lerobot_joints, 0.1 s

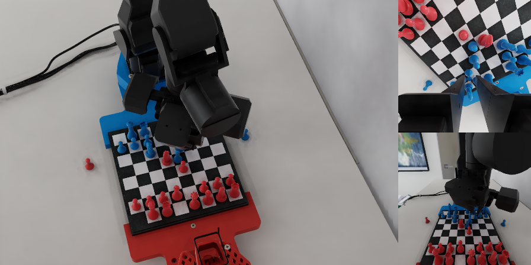R joints 9 74 33 -54 -2 43, 147 30 52, -9 3 -100, -56 -83 3, 16. Camera 617 -102 766, -53 17 -83, 31 95 0
{"j1.pos": 8.9, "j2.pos": 73.9, "j3.pos": 33.0, "j4.pos": -54.1, "j5.pos": -2.2, "j6.pos": 42.6, "grip.pos": 19}

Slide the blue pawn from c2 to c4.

{"j1.pos": 8.8, "j2.pos": 74.9, "j3.pos": 31.9, "j4.pos": -52.0, "j5.pos": -2.3, "j6.pos": 42.4, "grip.pos": 19}
